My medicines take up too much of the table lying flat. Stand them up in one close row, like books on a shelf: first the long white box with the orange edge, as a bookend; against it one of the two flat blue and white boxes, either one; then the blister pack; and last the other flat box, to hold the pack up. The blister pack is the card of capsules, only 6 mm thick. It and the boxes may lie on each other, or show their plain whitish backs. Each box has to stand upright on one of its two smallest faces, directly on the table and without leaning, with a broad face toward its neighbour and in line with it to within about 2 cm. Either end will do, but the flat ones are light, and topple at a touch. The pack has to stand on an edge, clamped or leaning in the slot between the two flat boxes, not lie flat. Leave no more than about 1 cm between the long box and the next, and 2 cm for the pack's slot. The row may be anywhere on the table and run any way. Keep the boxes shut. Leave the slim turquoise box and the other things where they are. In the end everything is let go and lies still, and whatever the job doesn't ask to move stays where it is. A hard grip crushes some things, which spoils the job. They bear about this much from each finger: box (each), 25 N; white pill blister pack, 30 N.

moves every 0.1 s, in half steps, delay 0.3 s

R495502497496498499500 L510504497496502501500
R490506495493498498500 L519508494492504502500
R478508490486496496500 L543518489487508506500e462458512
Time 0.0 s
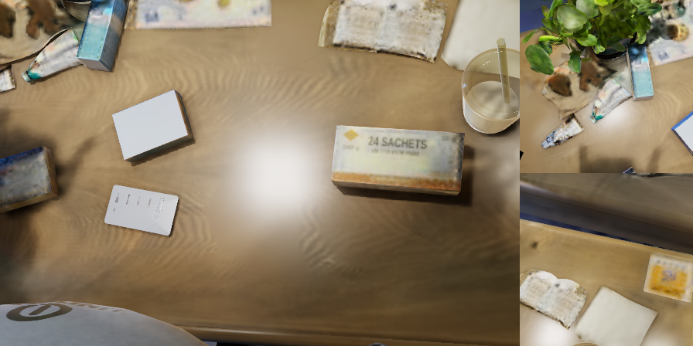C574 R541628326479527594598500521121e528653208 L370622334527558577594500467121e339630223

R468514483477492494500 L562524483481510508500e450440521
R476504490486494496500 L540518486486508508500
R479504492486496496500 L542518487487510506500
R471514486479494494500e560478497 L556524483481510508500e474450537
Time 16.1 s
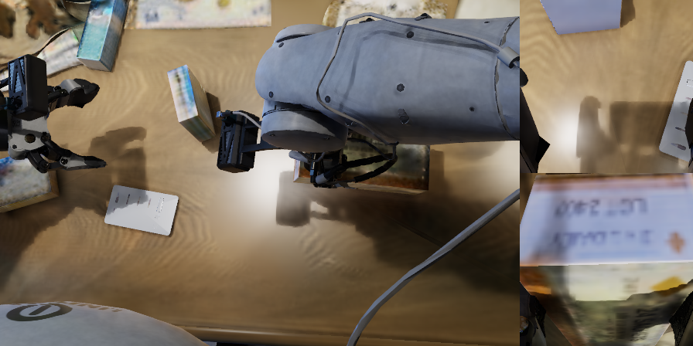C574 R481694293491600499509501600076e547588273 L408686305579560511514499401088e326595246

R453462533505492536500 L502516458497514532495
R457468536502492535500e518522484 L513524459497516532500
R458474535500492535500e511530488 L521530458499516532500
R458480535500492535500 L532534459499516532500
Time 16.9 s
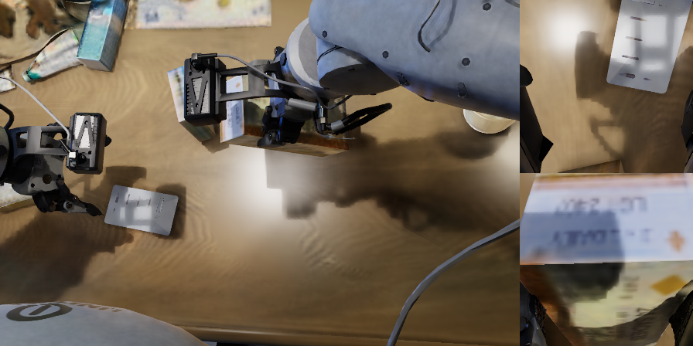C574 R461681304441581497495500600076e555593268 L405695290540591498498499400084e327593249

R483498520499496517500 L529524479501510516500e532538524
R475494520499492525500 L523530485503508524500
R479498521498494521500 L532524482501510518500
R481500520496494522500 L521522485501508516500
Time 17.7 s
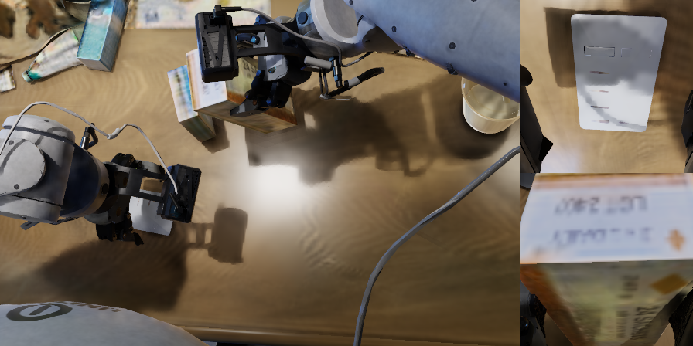C574 R451678314415552487484500599076e547604270 L416707282506600498482499402084e344606265

R486504510497496518500e461512516 L501506498500502506500
R490502507498496513500e465502517 L503504497
R492504507498496513500
R490502509498496520500
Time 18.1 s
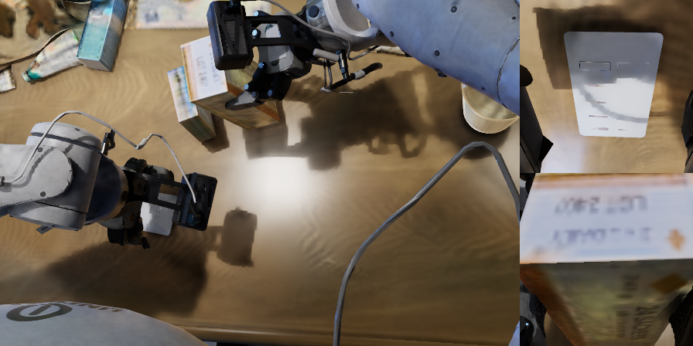C574 R449679316410540483482500598076e542609271 L417708281501600499480499402084e347608267

R491506505498496515500
R494508502498498509500
R496504501498498507500e469502509
R496502501e478496509
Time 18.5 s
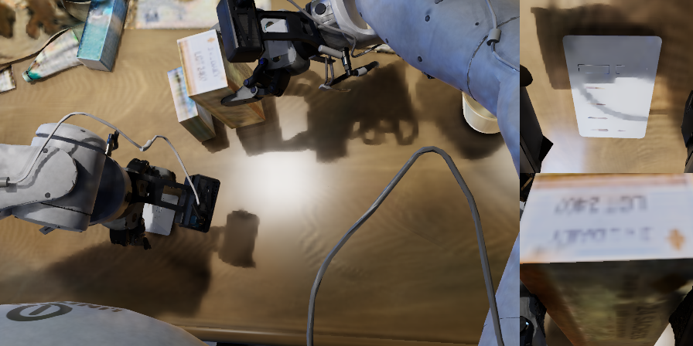C574 R448680317406527480479499598076e533613273 L417708281500600499480499402084e348609268

hold
R497494505
R497494503
R497494503
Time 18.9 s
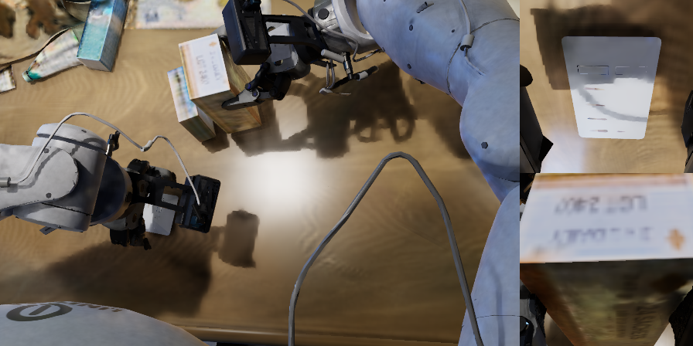C574 R447681316405524478478500597076e529614274 L417708281500600499480499402084e348609268

R496496501
hold
hold
hold
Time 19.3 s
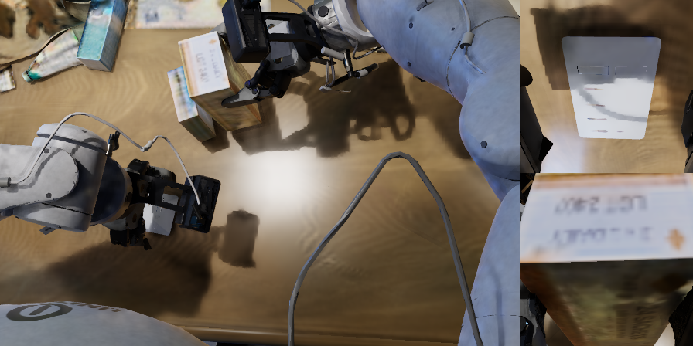C574 R447680317405525479478500597076e529614274 L417708281500600499480499402084e349609268

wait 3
R498502501 L498508501
R496504499 L496514499
R491512497 L496522499500502500495
R486518496 L498526499500502500495
R486518496 L499522498500502500494
R491518497 L499514498
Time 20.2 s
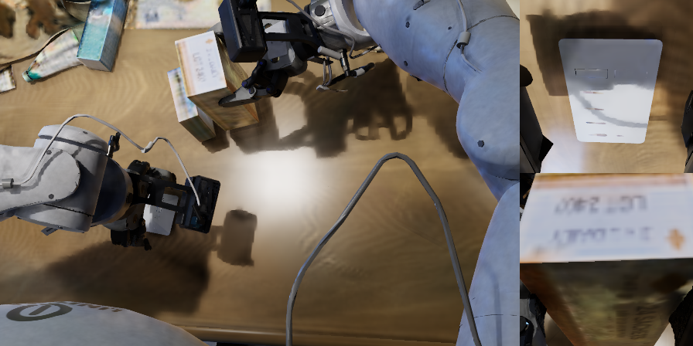C574 R446680317405524478478499597076e528614274 L417710281500600499480499402083e349610267

R497514497e480500504 L500506500500500500490
R499512496e485496505 L500504500500500500490
R503508497 L502502501500500500490
R502504501 L502500499500500500490
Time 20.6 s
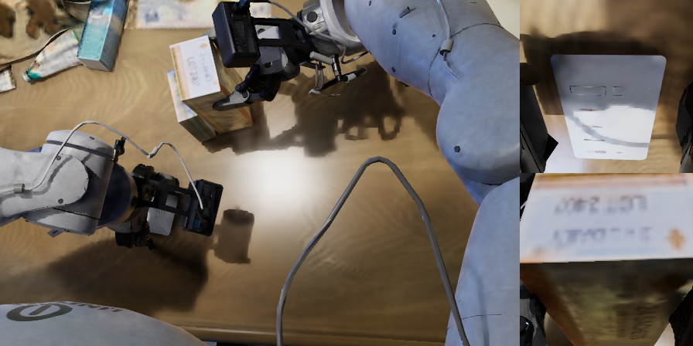C574 R444683317405524479478499598076e525616274 L416714280500600499479499402075e350611267

L501502498500500500490
L499502496500500500490
R501502498500500500525 L499502496500502500490
R501502498500500500525 L499500496500500500490
